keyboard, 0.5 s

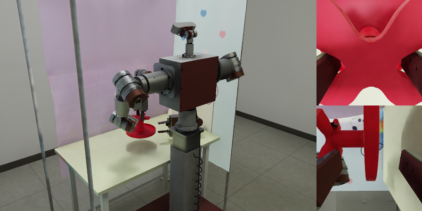R 11 809 1770, -95 0 -31, 0 100 0, 60. L -120 715 1727, 1 100 0, 48 0 -88, 61. Camera 935, 0 34 94, 100 0 0

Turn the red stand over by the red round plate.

R> a34 f3 s13 x21 L> x10
